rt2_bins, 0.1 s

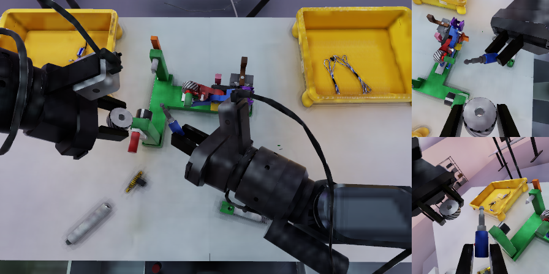R 255 46 242, 51 84 -19, 67 -52 -53, 16. L 267 137 275, 7 -60 -80, -98 -21 7, 36. Camera 143 3 602, 29 0 -96, 1 -100 0

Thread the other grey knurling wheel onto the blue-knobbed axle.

0 128 128 128 128 128 128 255 130 125 138 119 132 135 255
